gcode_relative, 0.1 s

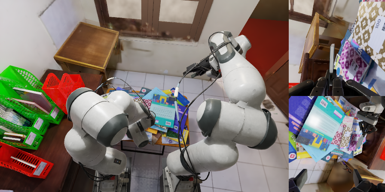R 494 -255 403, 3 62 -79, -30 76 58, 89. L 388 164 155, 84 42 -34, -20 -33 -92, 8. Camera -151 20 1129, 56 0 -83, 1 -100 1

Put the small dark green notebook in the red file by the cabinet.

T1 G91 G1 X0.0 Y0.0 Z0.0 A0.0 B0.0 C0.0 S89.2
T2 G91 G1 X-1.9 Y7.9 Z15.2 A-1.6 B-0.5 C3.5 S0.0
